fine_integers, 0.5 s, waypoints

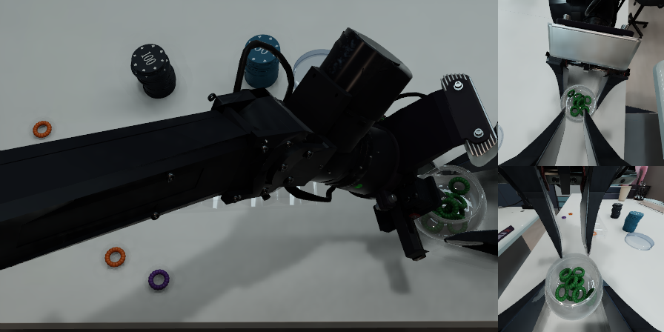R 291 -156 25, 1 94 -35, 100 -1 0, 74. L 291 -126 75, 14 -66 -73, -98 -20 0, 27. Camera 5 3 685, 45 6 -89, 0 -100 -7
29112,-15611,2462,-14745,-14676,-10201,7353,29139,-12576,7486,19877,-16143,7751,2737

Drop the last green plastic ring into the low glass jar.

29110,-15614,2454,-14745,-14686,-10201,3270,30371,3848,6741,21633,-17287,5419,2583
